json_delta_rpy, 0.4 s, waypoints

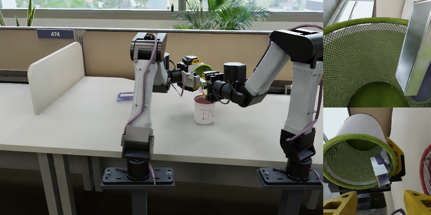R 376 -5 166, 89 43 -12, -11 -6 -99, 49. L 474 9 183, 37 -93 3, -5 -5 -100, 84. Camera -703 160 536, 92 0 -40, 0 -100 0

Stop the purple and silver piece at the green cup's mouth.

{"right": {"position": {"x": 1.0, "y": -2.0, "z": -1.0}, "rotation": {"roll": -0.1, "pitch": 0.2, "yaw": -0.6}, "grip": 0.53}, "left": {"position": {"x": 0.0, "y": 0.0, "z": -0.1}, "grip": 0.82}}
